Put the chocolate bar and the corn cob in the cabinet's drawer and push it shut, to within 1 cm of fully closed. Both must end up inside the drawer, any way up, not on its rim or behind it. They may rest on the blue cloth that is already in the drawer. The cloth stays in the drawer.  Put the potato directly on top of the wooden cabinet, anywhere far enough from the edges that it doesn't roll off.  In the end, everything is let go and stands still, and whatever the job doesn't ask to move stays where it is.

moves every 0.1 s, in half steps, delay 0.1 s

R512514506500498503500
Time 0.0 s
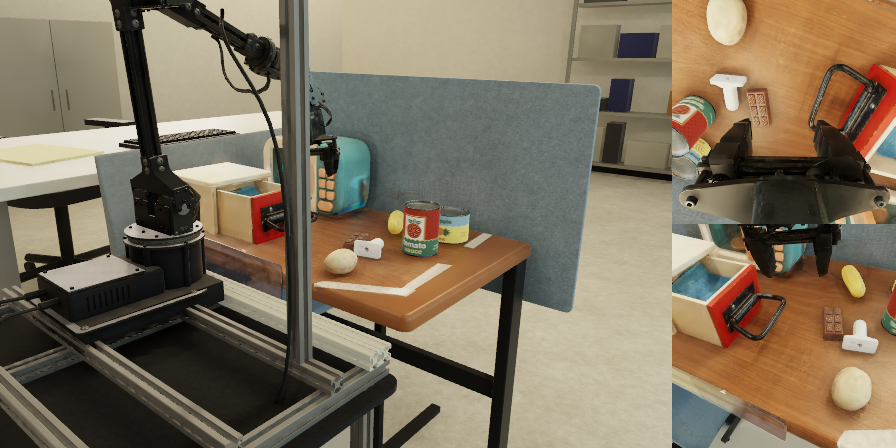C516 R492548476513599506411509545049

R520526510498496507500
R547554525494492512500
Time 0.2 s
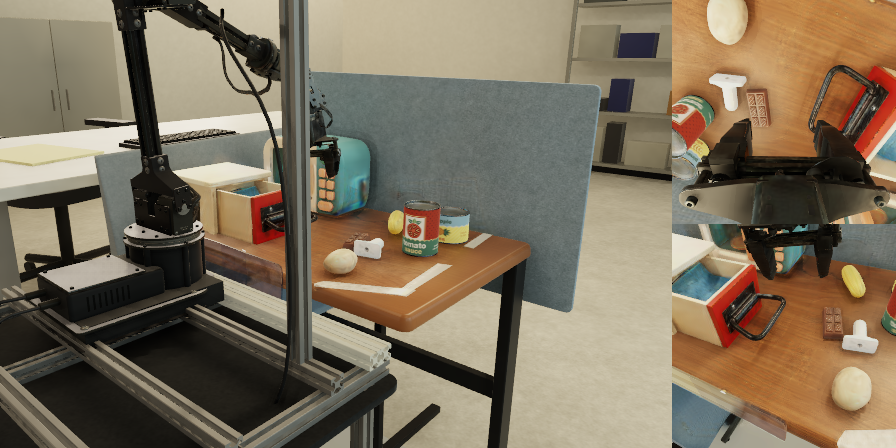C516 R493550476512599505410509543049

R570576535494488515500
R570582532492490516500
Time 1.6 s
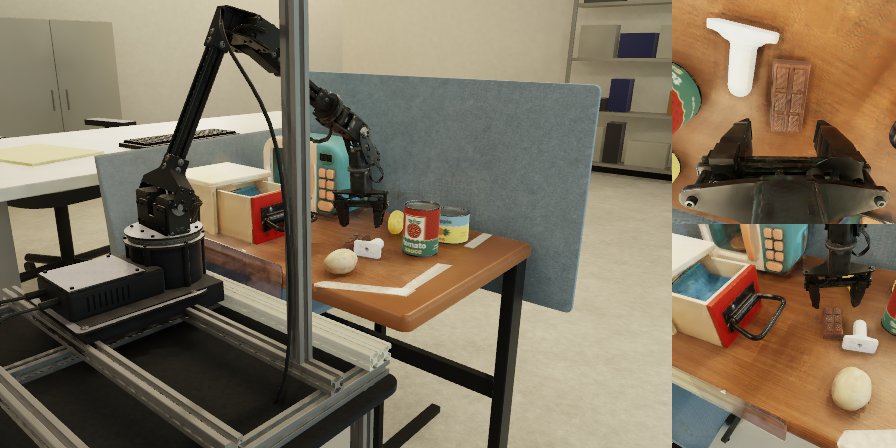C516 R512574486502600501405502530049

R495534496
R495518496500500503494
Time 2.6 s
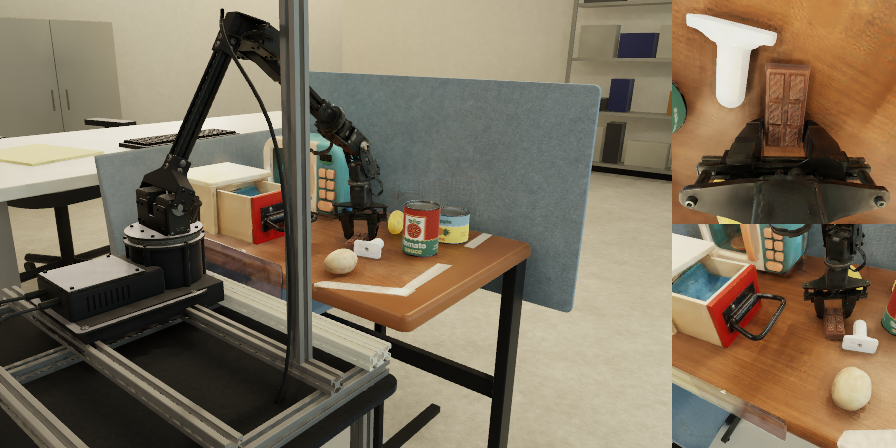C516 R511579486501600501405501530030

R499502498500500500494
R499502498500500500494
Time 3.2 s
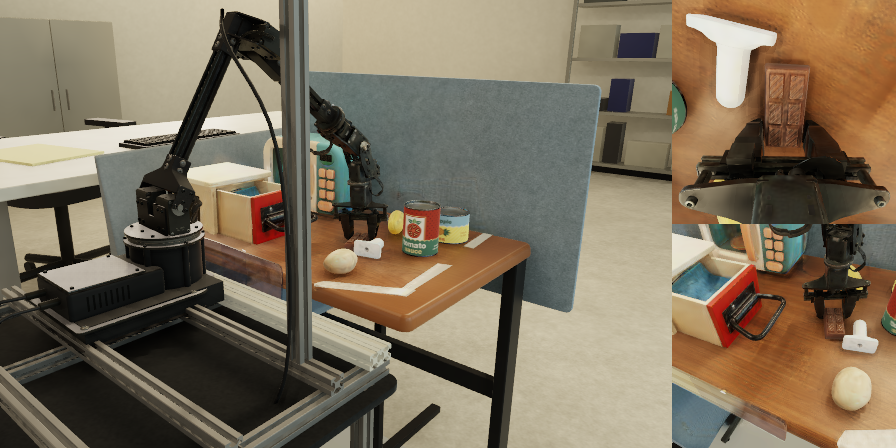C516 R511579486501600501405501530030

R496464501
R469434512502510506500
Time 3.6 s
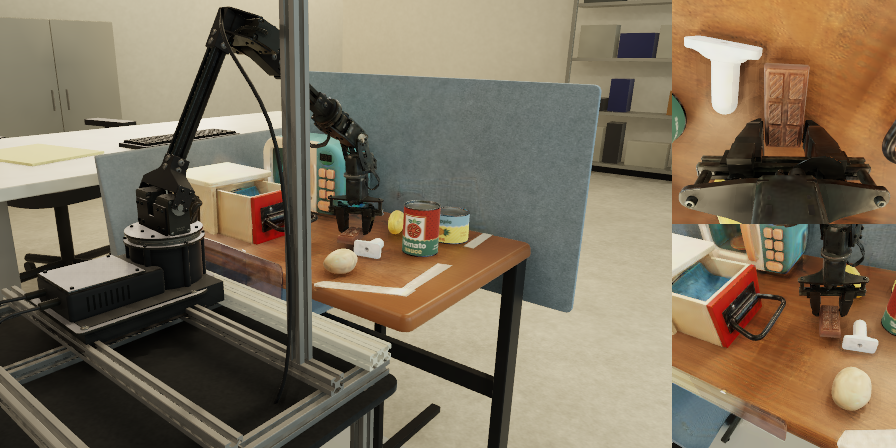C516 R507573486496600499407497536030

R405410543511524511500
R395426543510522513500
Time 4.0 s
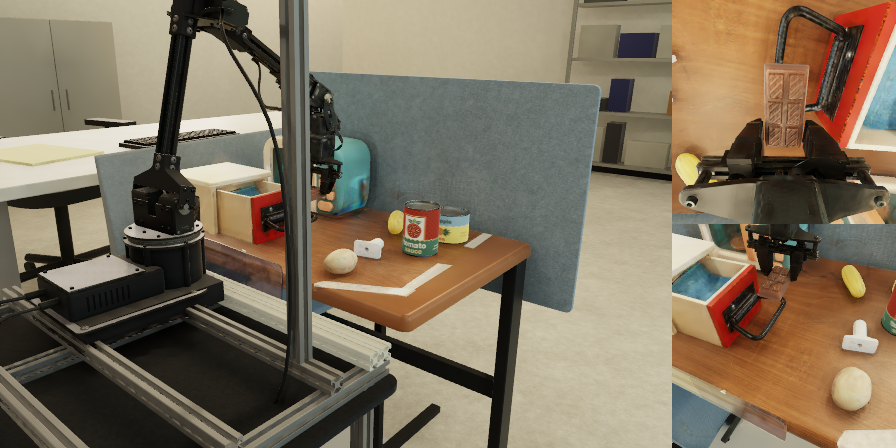C516 R488558494488599508416486553030

R389458543510520510500
R412484533508514507500
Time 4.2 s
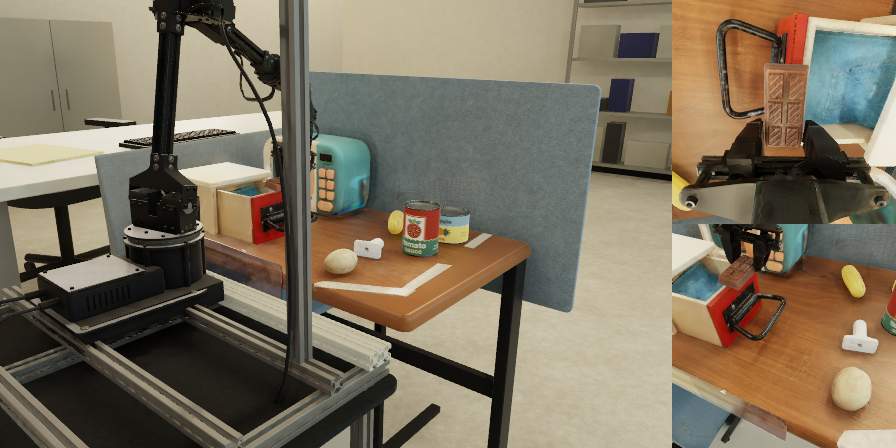C516 R477554498484598512422480560030

R432512527506506505500
R460536521505502504500
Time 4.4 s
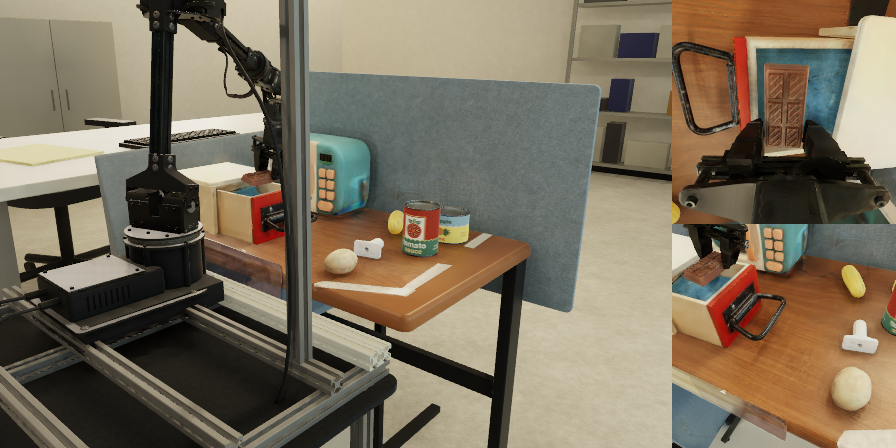C516 R468554501482597514426477563030

R478548514
R487544510
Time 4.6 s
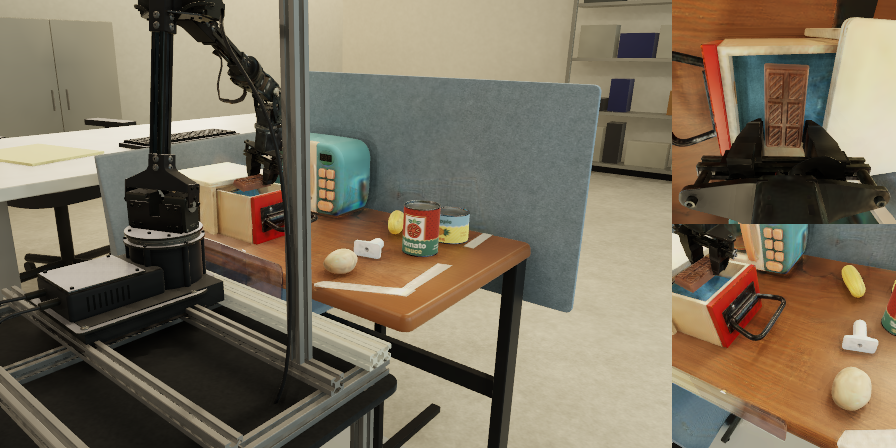C516 R465558503482597517427475563030

R490532507
R495514506500498500514
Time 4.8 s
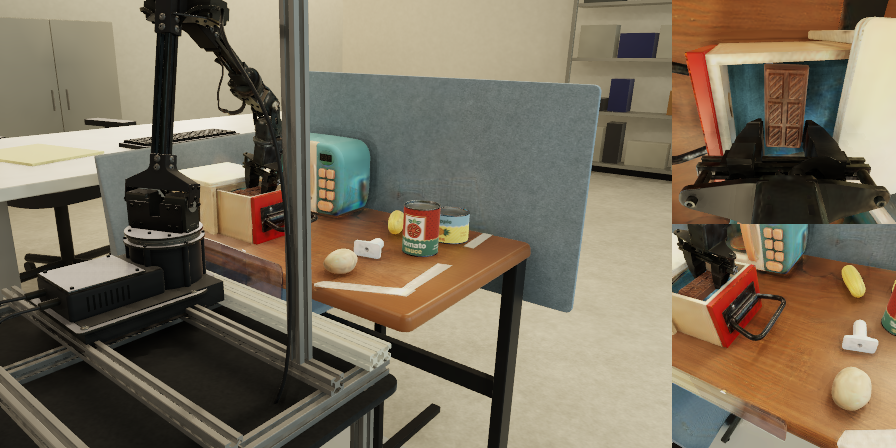C516 R464562503482597516427475564030

R496502505500498500509
R496496505
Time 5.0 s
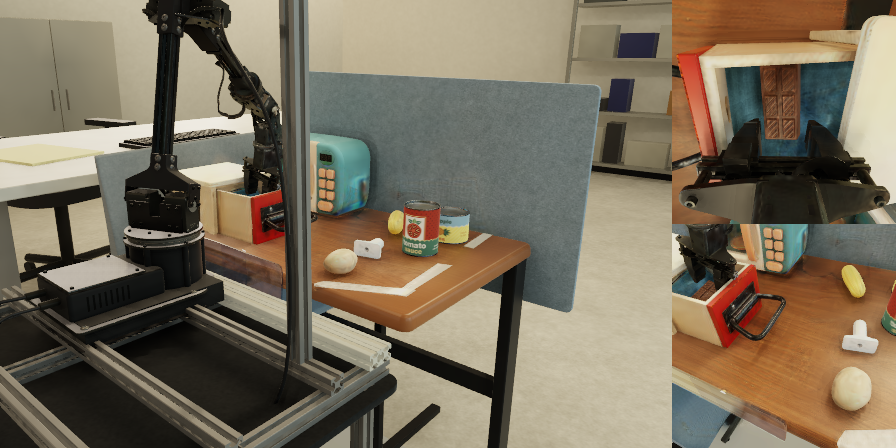C516 R464564503481597516427476564037

R496496505
R498494507
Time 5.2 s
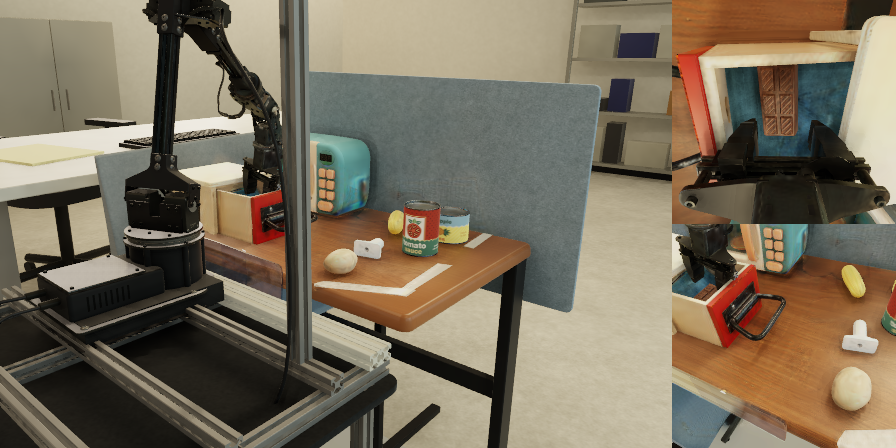C516 R464564503481597516427476564039

R498494507
R498496504
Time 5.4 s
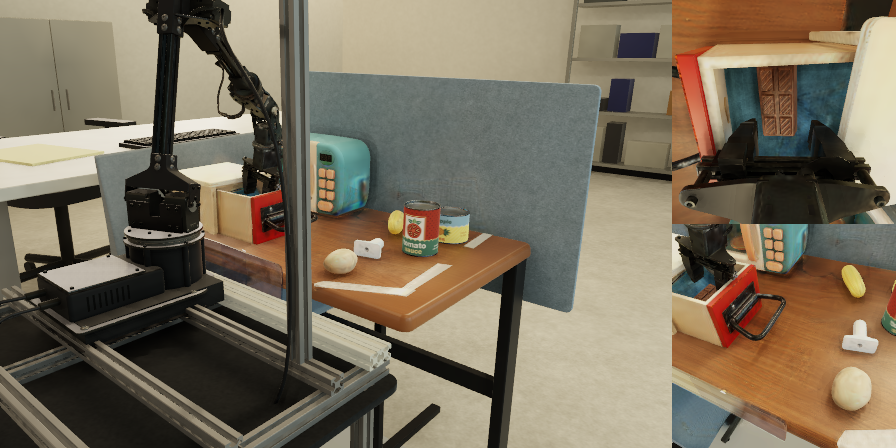C516 R464564503481597516427476564039

R501496504
R500498503
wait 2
R503484500500498500500
R506470495499496498500
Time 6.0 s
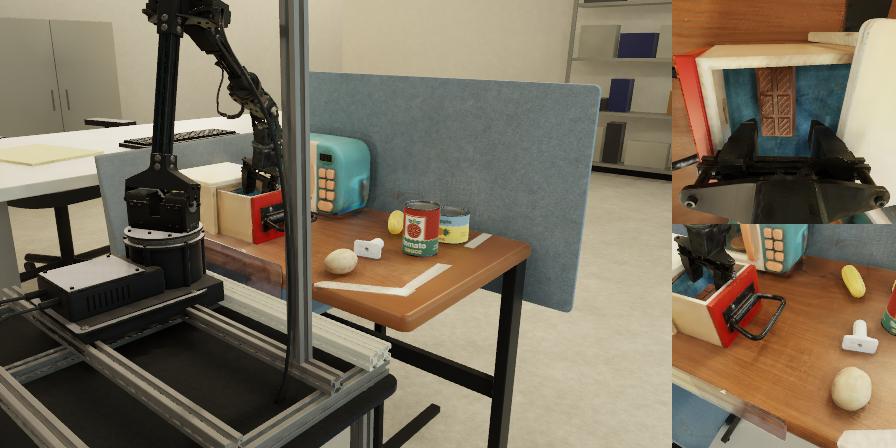C516 R463564503481597515427476564039

R513444490499490496500
R521422491500486493500
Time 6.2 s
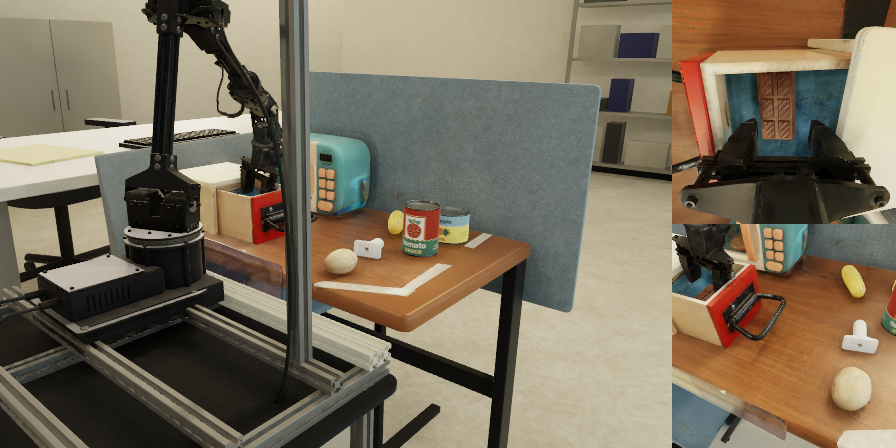C516 R463562502480597513426476562039

R555440496500484490500
R587468498499482488500
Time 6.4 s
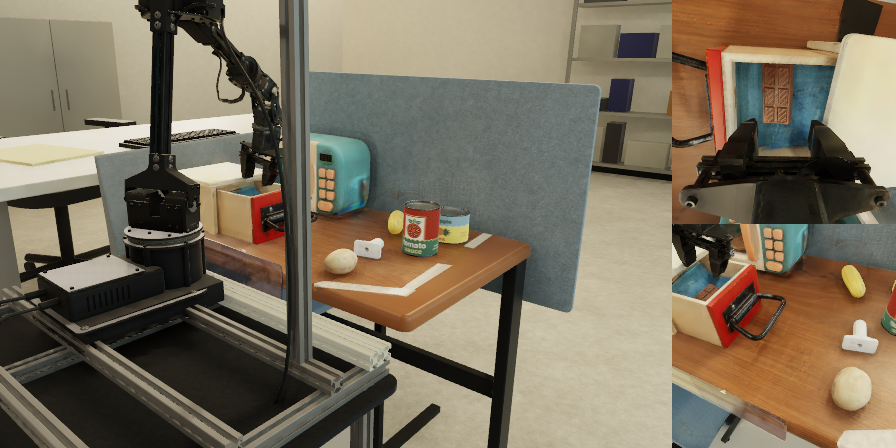C516 R465555502482598512421478557039

R612496497497486490509
R621518500494486492509
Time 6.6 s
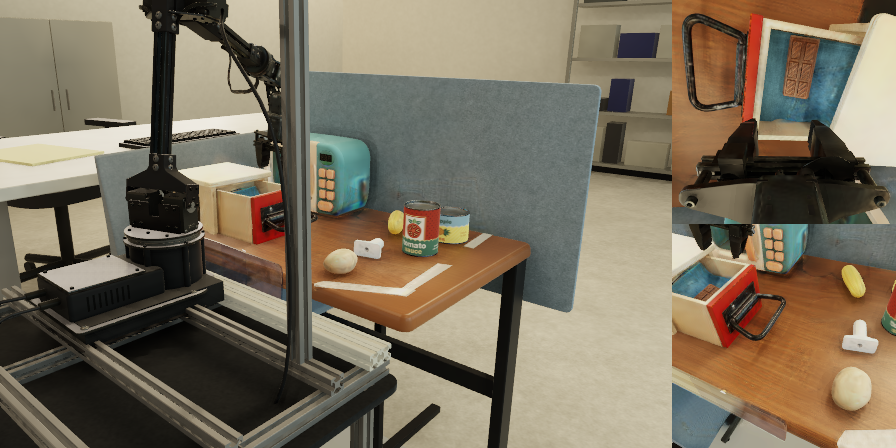C516 R474551503485598512415481550041

R623528499491486492506
R622528497492484493500
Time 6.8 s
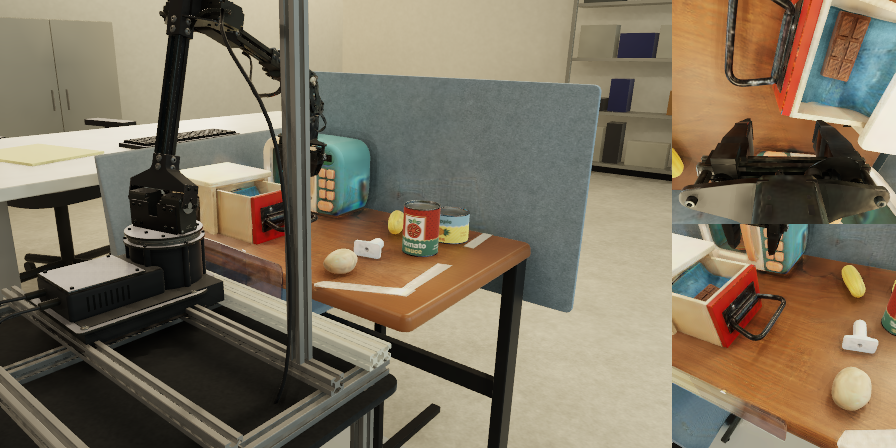C516 R486553503488599509412485544047

R620526496492484493500
R622528497493486490500
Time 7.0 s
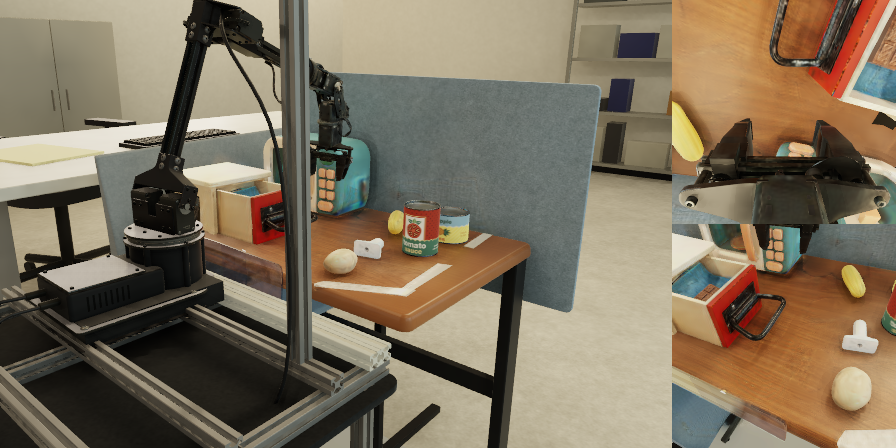C516 R498555504490599507408488537048

R622528497494486492500
R618530495492486493500
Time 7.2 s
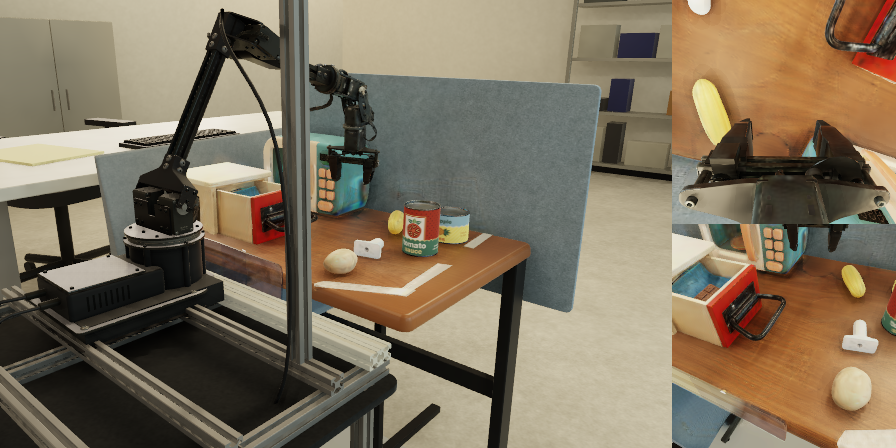C516 R510557505494600505405493531048

R598538495494486492500
R576550494494486495500
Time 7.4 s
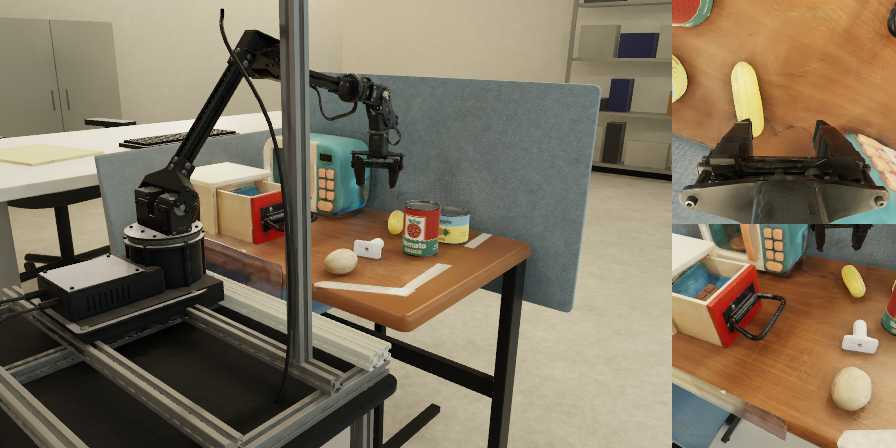C516 R522560505497600503403496525048

R541544491493492498500
R515536491496496498500
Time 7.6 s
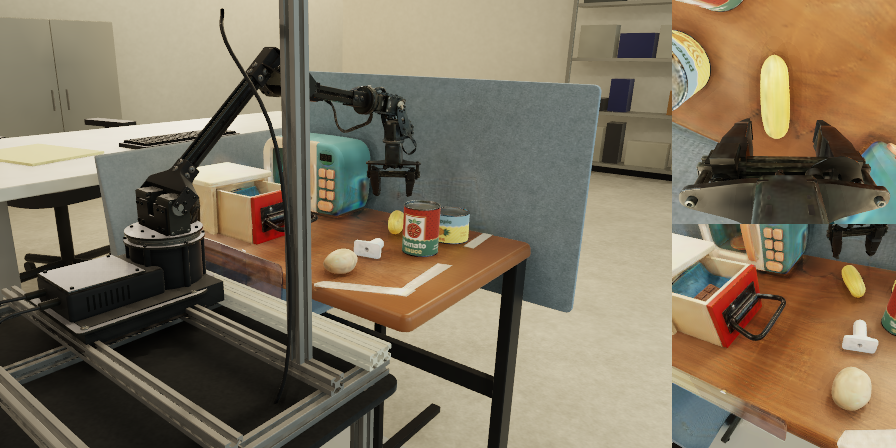C516 R528565505498600502402498521048

R508516494
R508502494
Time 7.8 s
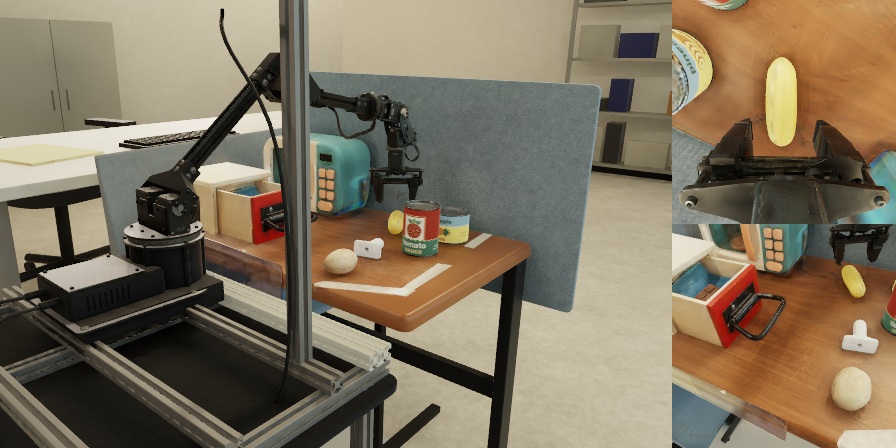C516 R529567505499600501402499519048

R505504494
R505504494
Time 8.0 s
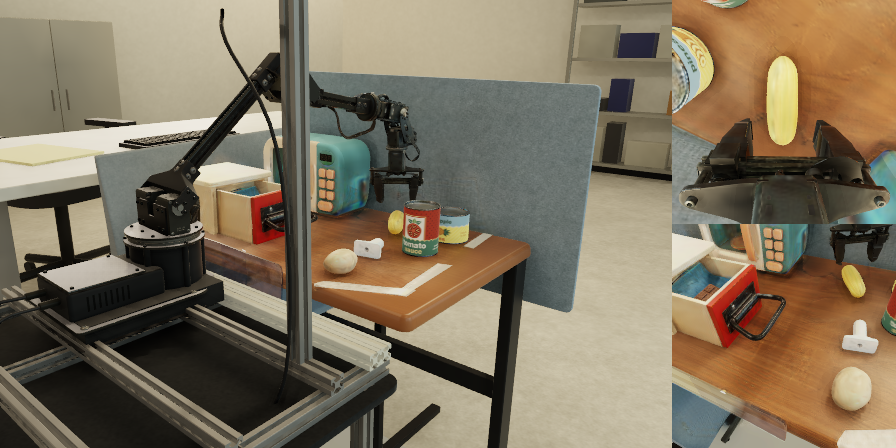C516 R529567505499600501402499519048

R505502494
R505502494
R504502495
R502502496
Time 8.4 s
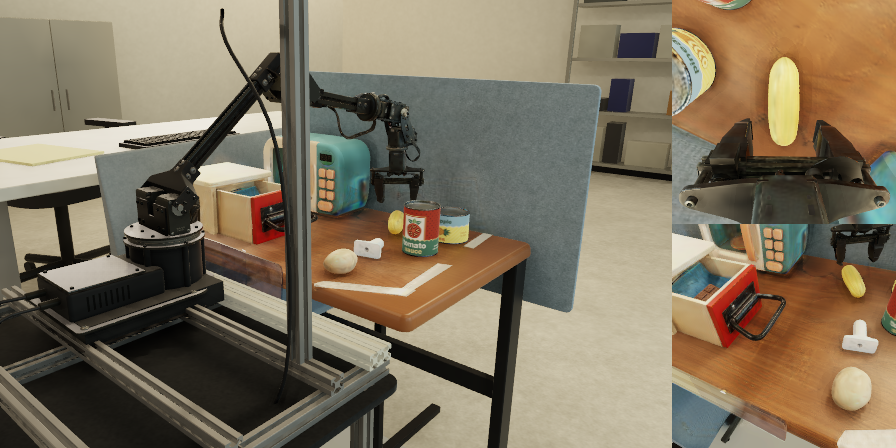C516 R529567505500600501402499519048

hold
hold
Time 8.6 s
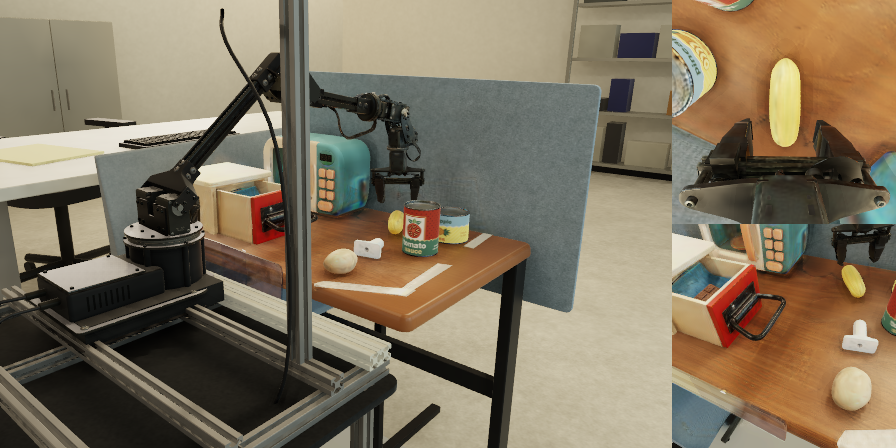C516 R530567505500600501402499519048

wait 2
R499516498
R500532497
R496542495
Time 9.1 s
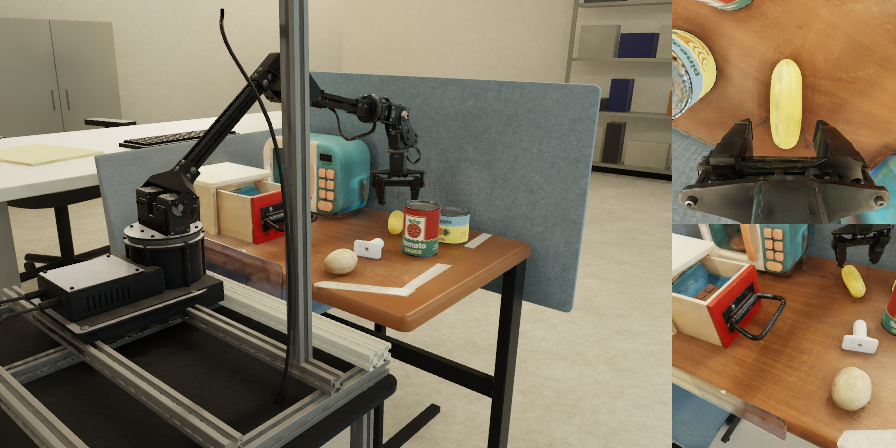C516 R530569505500600501402500519048

R498546497
R498536497
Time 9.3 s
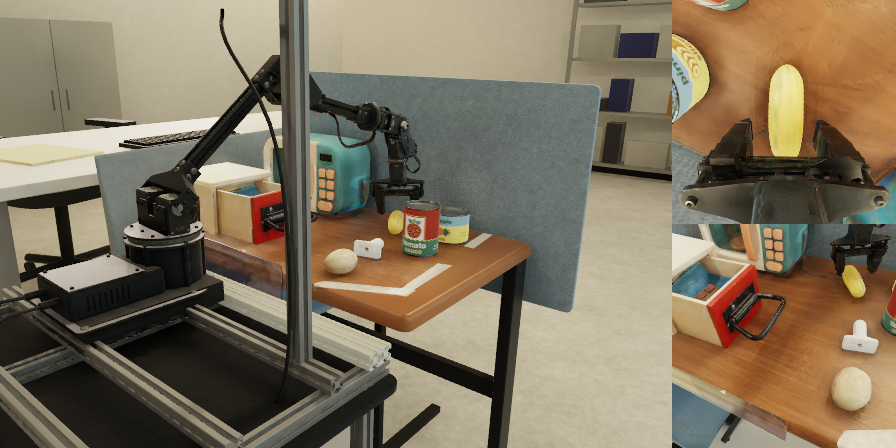C516 R530573504500600501402500519048

R499528498
R498514501500500500494
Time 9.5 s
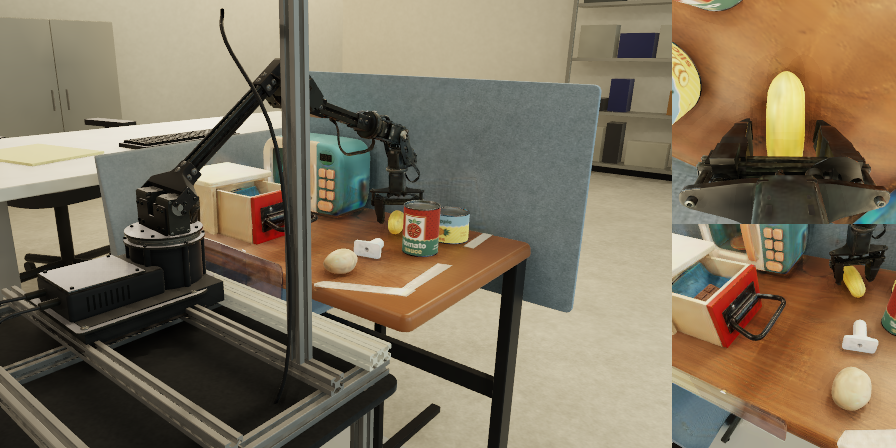C516 R529577504500600501402500519048

R500504500500500500494
R498500501500500500488
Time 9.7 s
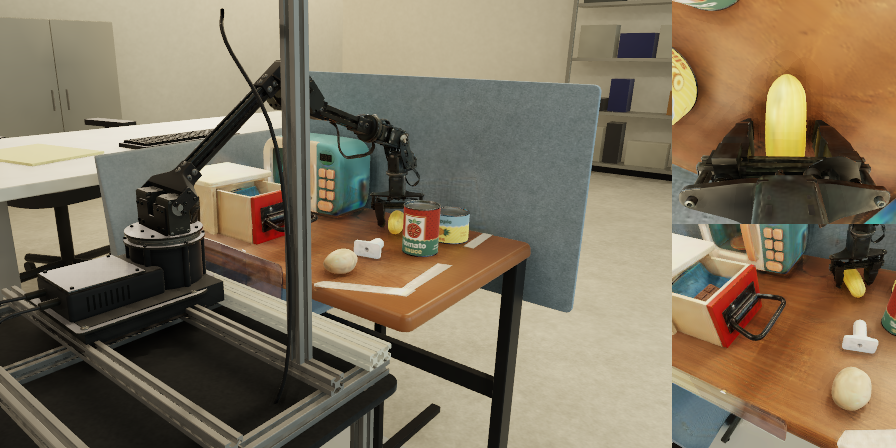C516 R529578504500600501402500519044

R500498503500500500488
R498500501500500500488
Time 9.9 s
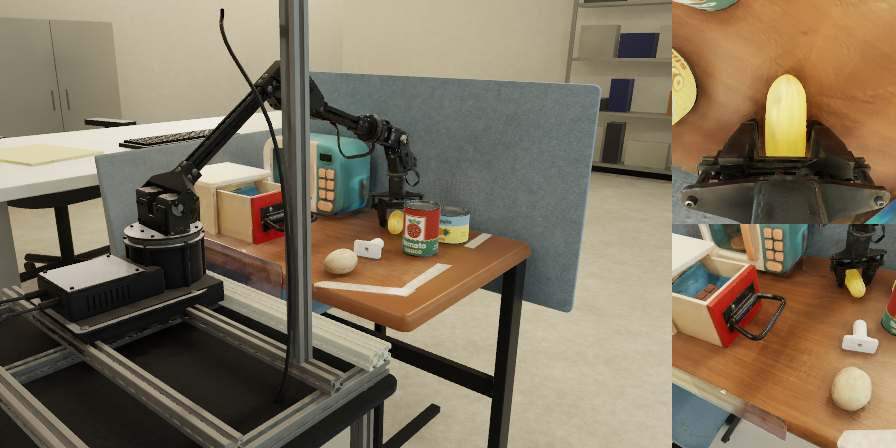C516 R529578504500600501402500519036

R498500501500500500488
R500496503500500500488
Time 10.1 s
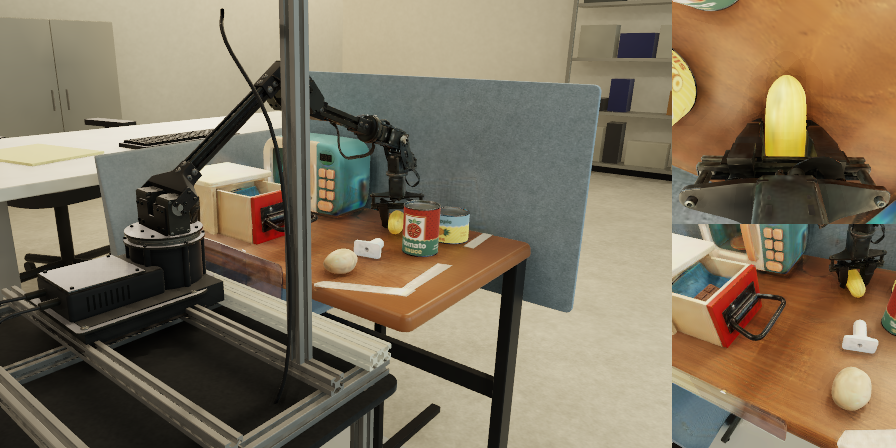C516 R529578504500600500402500519028

R498498501500500500488
R500500500500500500494
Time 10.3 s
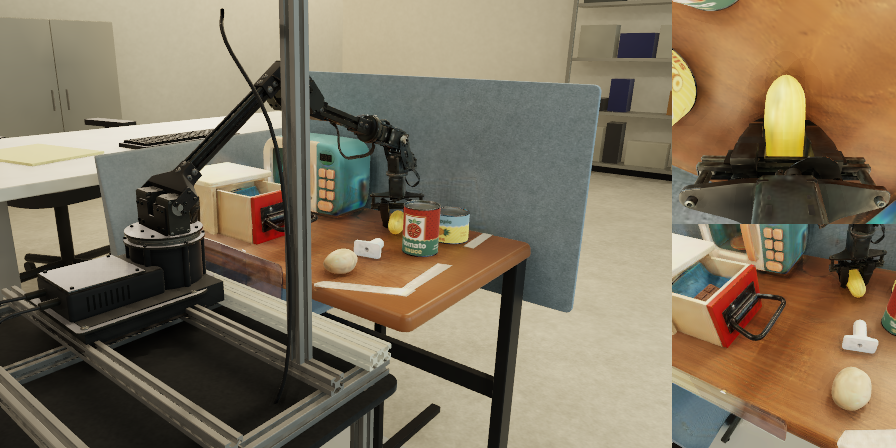C516 R529578504500600500402500519026

R500498500500500500494
R500498500500500500494
